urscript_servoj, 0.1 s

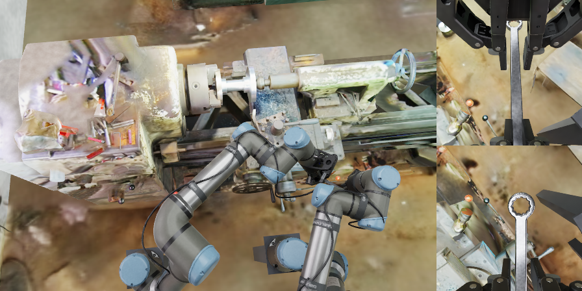R joints -112 -58 -117 -93 96 103, 214 -508 61, 5 7 -100, -82 57 0, 23. L joints -140 -120 -66 -74 58 72, 262 -439 58, -33 -47 -82, -82 58 0, 12. Camera 24 -16 1410, 29 -3 -96, -10 -100 0
servoj([-1.9583, -1.0201, -2.0347, -1.6215, 1.6754, 1.7925]) # right
rq_move(187) # right
servoj([-2.4440, -2.0889, -1.1464, -1.2964, 1.0140, 1.2534]) # left
rq_move(220) # left

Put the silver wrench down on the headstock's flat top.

rq_move(66) # right
rq_move(255) # left
